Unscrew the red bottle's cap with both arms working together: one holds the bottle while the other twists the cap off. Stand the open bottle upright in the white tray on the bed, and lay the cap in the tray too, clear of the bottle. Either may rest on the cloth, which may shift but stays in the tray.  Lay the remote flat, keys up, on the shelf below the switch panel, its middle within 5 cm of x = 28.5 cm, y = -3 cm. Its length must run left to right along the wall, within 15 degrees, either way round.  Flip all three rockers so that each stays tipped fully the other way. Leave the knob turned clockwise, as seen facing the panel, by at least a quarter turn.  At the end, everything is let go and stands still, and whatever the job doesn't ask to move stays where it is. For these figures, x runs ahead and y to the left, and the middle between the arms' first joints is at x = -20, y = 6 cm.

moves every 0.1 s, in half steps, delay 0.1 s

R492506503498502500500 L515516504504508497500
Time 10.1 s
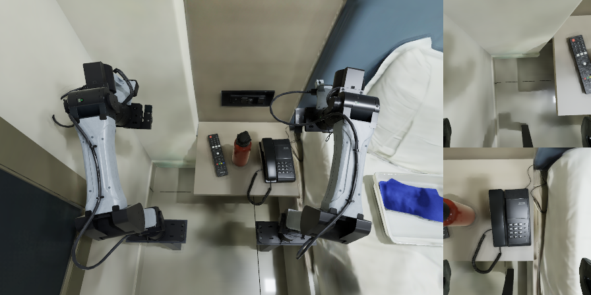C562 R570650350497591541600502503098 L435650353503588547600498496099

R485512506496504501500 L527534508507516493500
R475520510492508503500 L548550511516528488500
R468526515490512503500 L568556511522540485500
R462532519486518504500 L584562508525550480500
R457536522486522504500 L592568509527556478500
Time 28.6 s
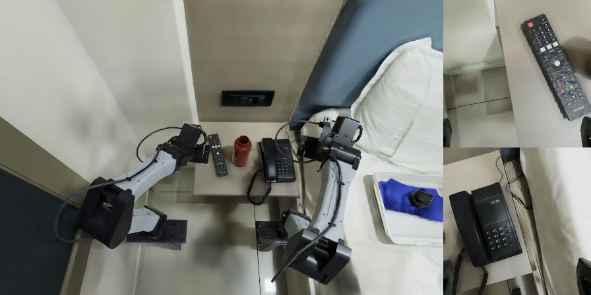C562 R574680344503584554599504488094 L474707357512584554598498482098

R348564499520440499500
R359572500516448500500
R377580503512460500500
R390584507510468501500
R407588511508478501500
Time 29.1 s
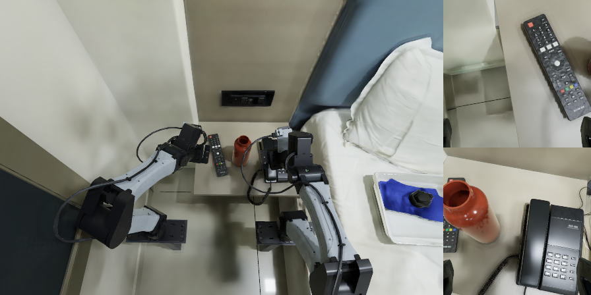C562 R544691347477572566595501532094 L474707357512584554598498482098

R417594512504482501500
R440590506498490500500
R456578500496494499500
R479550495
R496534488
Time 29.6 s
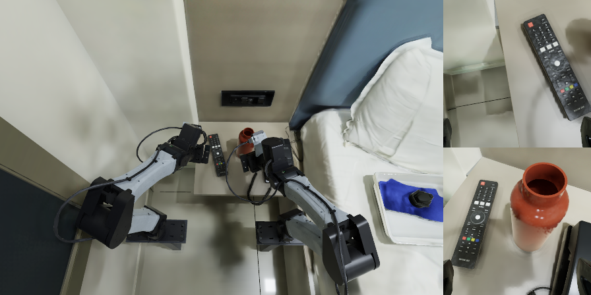C562 R531703351468569565590500544094 L474707357512584554598498482098

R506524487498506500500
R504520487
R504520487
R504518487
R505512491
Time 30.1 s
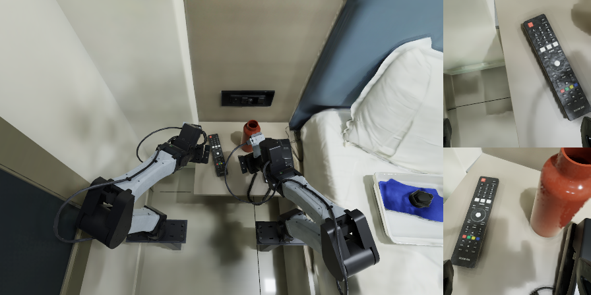C562 R531706350469570564590501543094 L474707357512584554598498482098

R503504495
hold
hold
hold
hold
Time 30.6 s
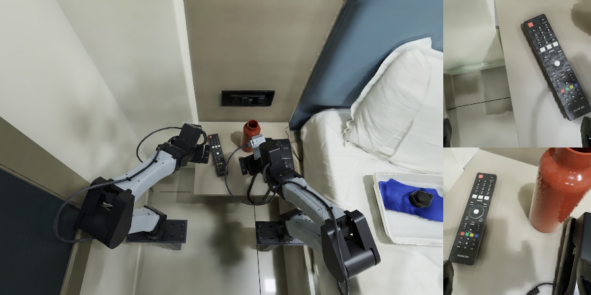C562 R531706350469570565591501542094 L474707357512584554598498482098

hold
R508500525500506498500
R517500550500510500500
R531504578498518498500
R536490600502522500500
R526488610506518501500
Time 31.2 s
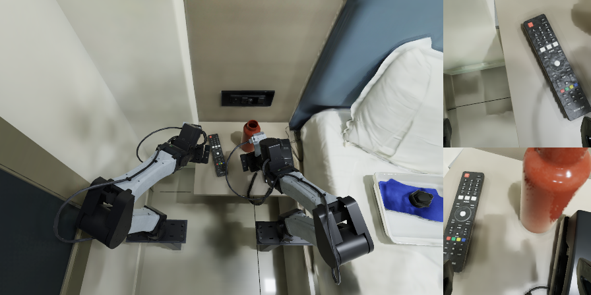C562 R534710358475571565594501535094 L474707357512584554598498482098

R519500606504514501500
R509518592502510500500
R500528583502506500500
R493534578
R493538578
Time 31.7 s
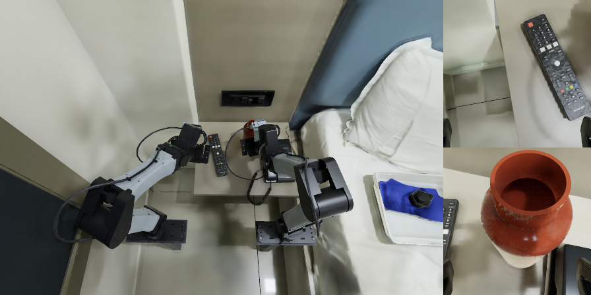C562 R534715373479570568596501530094 L474707357512584554598498482098

R494534572
R497530567
R501514550
R505502536
R508492525
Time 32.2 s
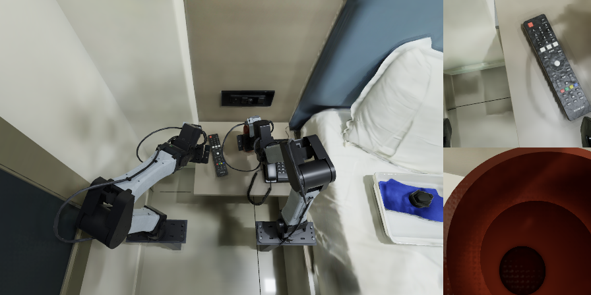C562 R532723381479571567596501529094 L474707357512584554598498482098

R508492525
R508492525
R505494520
R503500510500500500460
R501502504500500500460
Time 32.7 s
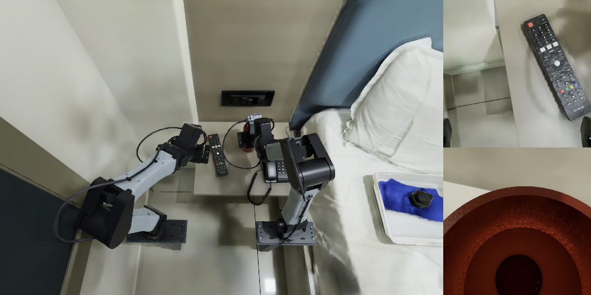C562 R533721385480570569596500528073 L474707357512584554598498482098

R500502500498500500460
R498502498498498500460
R498502500498498500460
R497480496
R497456494
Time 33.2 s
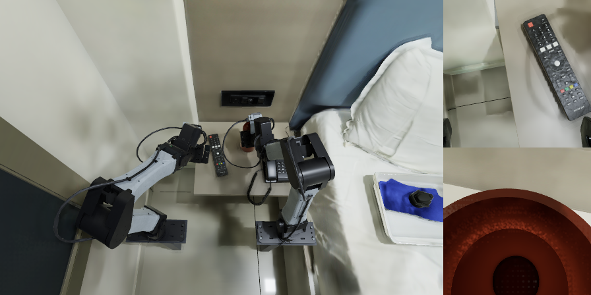C562 R533721385480570568596500527073 L474707357512584554598498482098

R499422490
R497386492506500501490
R493358505517500504490
R487338520525498507490
R487366524525500507490
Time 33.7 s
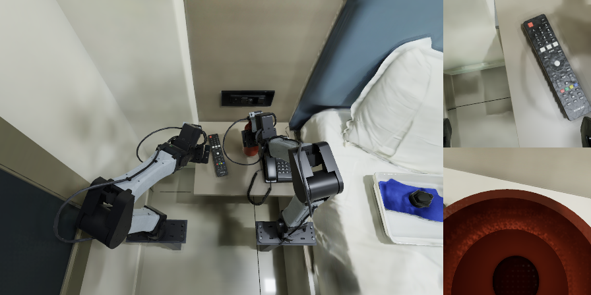C562 R534711381482577562596501527073 L474707357512584554598498482098

R491408519521500507490
R493442511515500504490
R495454505513500504490
R493452507513500504490
R493452509515500504490
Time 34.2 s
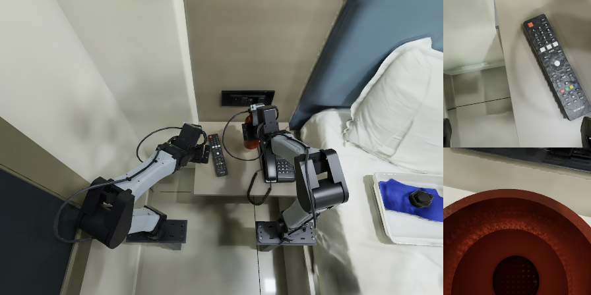C562 R534705382481574564596500527073 L474707357512584554598498482098

R493456509513500504490
R495466507510500503490
R495478507506500501490
R495488505
R496494503
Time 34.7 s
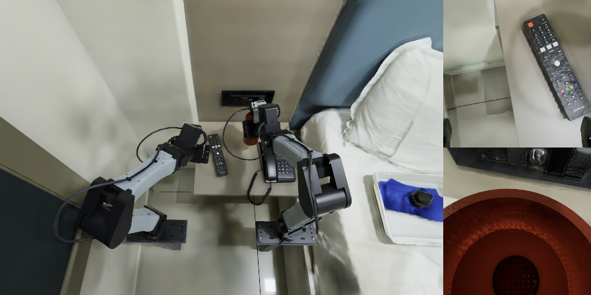C562 R533700383480571568596501527073 L474707357512584554598498482098

hold
hold
hold
R519484493500504500490
R537466489500508500490
R570438478502518500490
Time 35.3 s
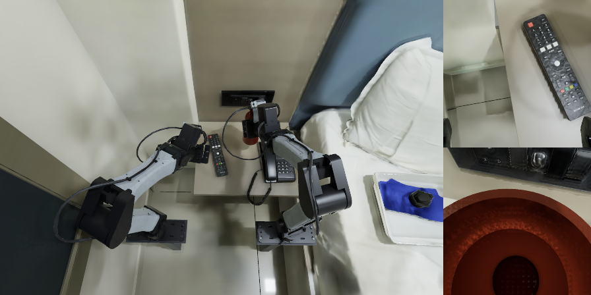C562 R534698381481571567596500527073 L474707357512584554598498482098

R598418476504526501490
R619406469504534501490
R626406462504538501490
R629414454502540500490
R630420447500542500490
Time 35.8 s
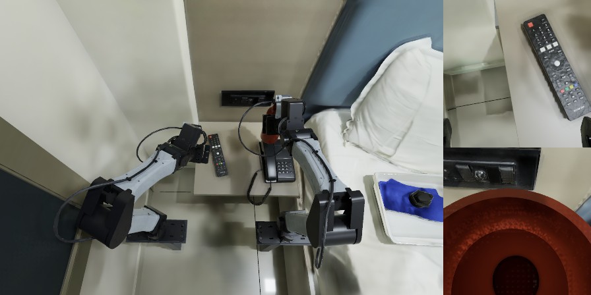C562 R556679373496570571600501505073 L474707357512584554598498482098

R631430441500544500490 L508504501502496502500
R633434437500546500490 L516510500502492502500
R632442431500548500490 L525516503505486503500
R631446427500548500490 L527518504505480505500
R631452423498550500490 L531520508507474507500
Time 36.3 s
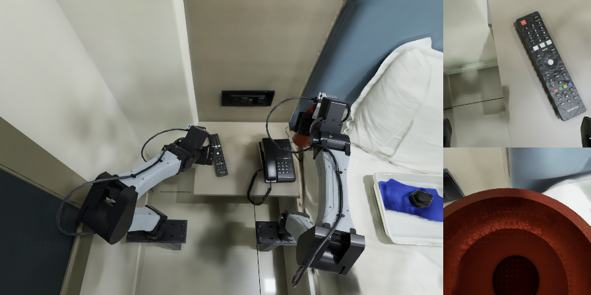C562 R579664361518570570597500475073 L479710356511584553598499483098

R630456419498550500490 L536518511511470507500
R627464415498550500490 L536518515513466506500
R625470410496550503490 L534518515513466506500
R620480404496548503490 L533518518513464506495
R618486403496548503490 L531520518515466506495
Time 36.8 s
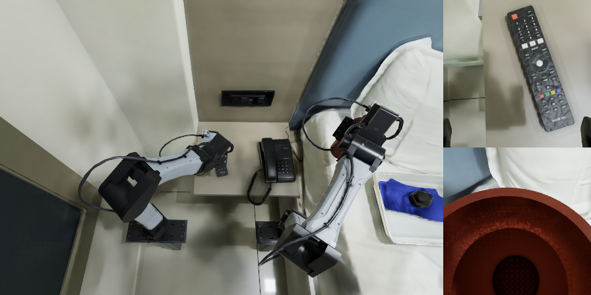C562 R609652340548568556575500434073 L491717356498583556600505496096

R611500398495548505490 L527524518513468506500
R606510394493548509490 L520528515513470506500
R601518387495548509490 L515532518511472507500
R596522381495548509490 L511534521511476507500
R586524381497544508490 L505536523509478507500
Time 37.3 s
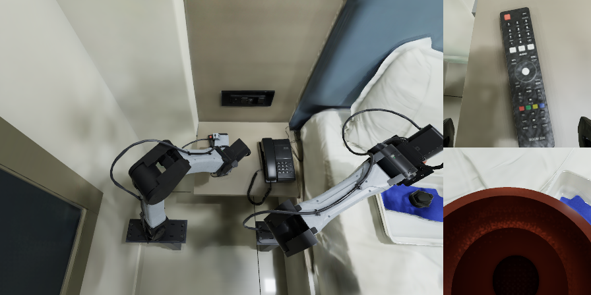C562 R630649315567568531542500409073 L499725359487580558599508511094

R583522385497542508490 L501538524509482507500
R568522406499532506490 L497536525509486505500
R556524423499526506490 L493534525508490503500
R547538431499522508490 L489526522506494503500
R547552431499522508490 L487522520505494505500
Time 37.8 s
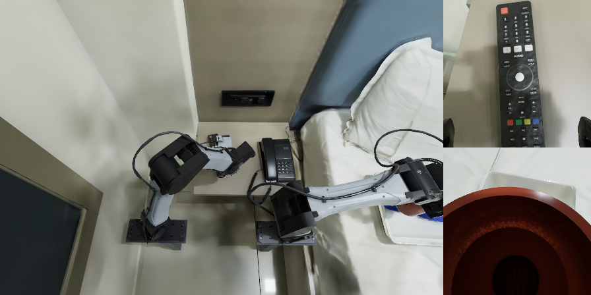C562 R642649295573568511515500401073 L501733362483579559598508517094

R537582446499516508490 L486512516505496505500
R523618464500510512490 L484506514505496505500
R506644483499504520490 L482500513505496505500
R495634491499500520490 L481500511503496506500
R493602493500500514490 L481500511503496506500
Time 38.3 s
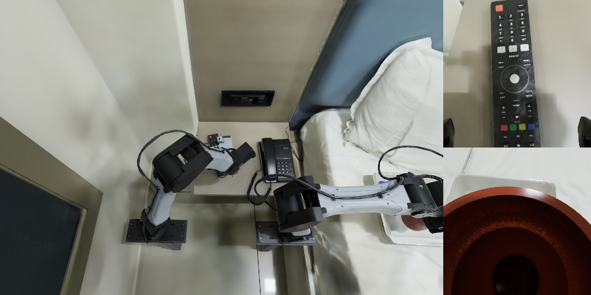C562 R648661289575566506507500400073 L501734362483579559598508518094

R491582493500500512490 L481500511503496506500
R491572493499500510490 L485500508503496506500
R491572493499500510490 L490502503
R489564493500500512490 L496502501
R489556493500500512490
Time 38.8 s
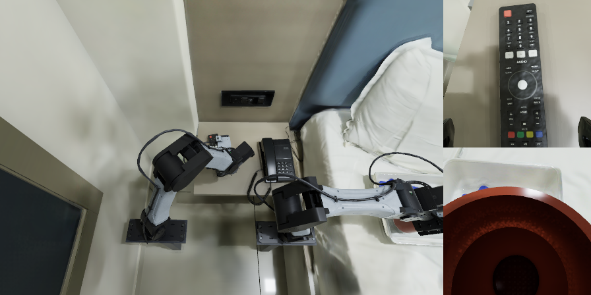C562 R648670289574567506507500400073 L499734363480577560598510520094

R491546495499500510490
R491544495499500510490
R491544493500500512490
R491544493500500512490
R493536495499500510490
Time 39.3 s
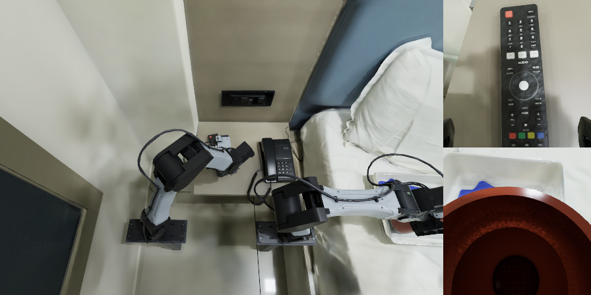C562 R648672289573568505507500400073 L499735364480577560598510520094

R496526499501498508490
R498516500
R500512500
R500510502
R500510502
